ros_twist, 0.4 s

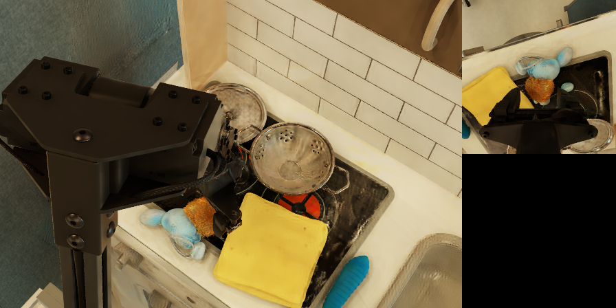R 250 103 36, 2 1 -100, 27 96 1, 56. Camera 7 -114 690, 41 31 -86, 61 -79 0

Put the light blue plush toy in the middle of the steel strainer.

twist: {linear: {x: -0.002, y: 0.001, z: -0.020}, angular: {x: 0.01, y: -0.01, z: -0.03}}
gripper: {position: 0.014}
